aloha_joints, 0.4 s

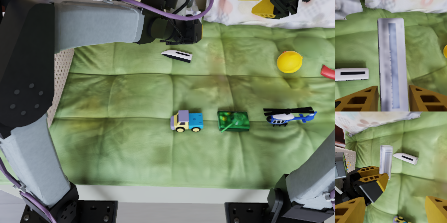R joints -8 100 98 -56 -43 6, 426 -177 258, 48 62 -63, 16 -76 -63, 54. L joints -30 106 76 -6 7 -20, 446 -51 158, 63 -51 -58, -37 -86 35, 25. Camera -76 1 547, 56 2 -83, 2 -100 -1
[-0.525, 1.846, 1.324, -0.107, 0.125, -0.347, 0.27, -0.142, 1.747, 1.709, -0.986, -0.743, 0.098, 0.58]

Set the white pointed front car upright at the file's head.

[-0.470, 1.790, 1.298, 0.081, 0.231, -0.358, 0.22, -0.062, 1.836, 1.742, -0.753, -0.886, 0.210, 0.59]
